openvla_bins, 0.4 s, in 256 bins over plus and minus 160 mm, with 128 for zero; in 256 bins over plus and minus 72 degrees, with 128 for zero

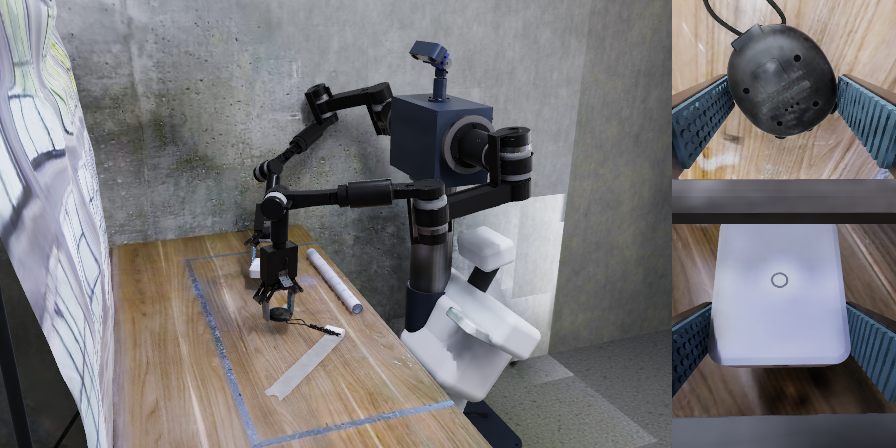R -228 133 2022, -6 95 -32, -100 -3 8, 77. L -159 247 1727, -5 92 40, -81 19 -55, 68. Camera 880, 0 -94 -34

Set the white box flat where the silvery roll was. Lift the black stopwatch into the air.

128 128 128 128 128 128 211 133 120 126 141 114 123 185
